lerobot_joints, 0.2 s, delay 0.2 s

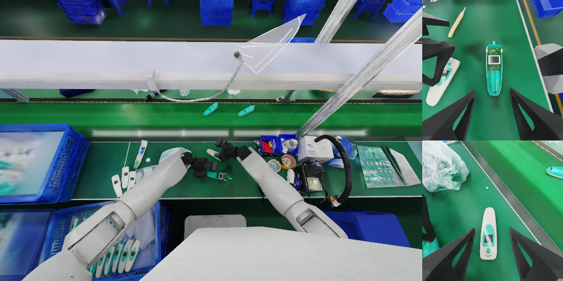R joints -8 -15 34 67 6 -15 30, 529 -8 60, 38 60 -71, 85 -53 1, 66. L joints 12 29 -49 -75 -17 3 55, 403 54 58, -11 -56 -82, -98 18 0, 63. Torso joints -65. Base. Camera 159 59 963, 44 -2 -90, -2 -100 2
{"right_j1.pos": -8.0, "right_j2.pos": -15.0, "right_j3.pos": 33.9, "right_j4.pos": 66.7, "right_j5.pos": 5.7, "right_j6.pos": -14.6, "right_j7.pos": 30.4, "right_grip.pos": 73, "left_j1.pos": 12.0, "left_j2.pos": 29.5, "left_j3.pos": -49.4, "left_j4.pos": -75.4, "left_j5.pos": -17.2, "left_j6.pos": 3.3, "left_j7.pos": 55.0, "left_grip.pos": 70, "t1.pos": -65.0, "forward.pos": 0.0, "left.pos": 0.0, "turn_left.pos": 0.0}

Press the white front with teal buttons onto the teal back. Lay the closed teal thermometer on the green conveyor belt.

{"right_j1.pos": -8.0, "right_j2.pos": -13.9, "right_j3.pos": 34.2, "right_j4.pos": 63.4, "right_j5.pos": 6.1, "right_j6.pos": -12.4, "right_j7.pos": 29.6, "right_grip.pos": 73, "left_j1.pos": 12.1, "left_j2.pos": 28.2, "left_j3.pos": -49.8, "left_j4.pos": -72.1, "left_j5.pos": -17.7, "left_j6.pos": 1.4, "left_j7.pos": 53.9, "left_grip.pos": 70, "t1.pos": -65.0, "forward.pos": -0.3, "left.pos": 0.0, "turn_left.pos": 0.0}
